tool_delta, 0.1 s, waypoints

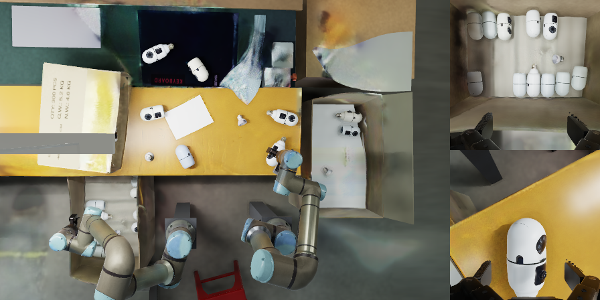R 428 1993 -116, 0 100 0, -88 0 47, 87. L -594 2147 -487, 0 100 0, 0 0 -100, 88. Camera 2660, 8 100 -4, 100 -8 0

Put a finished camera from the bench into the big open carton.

R501503562500500500500 L500500500500500499500
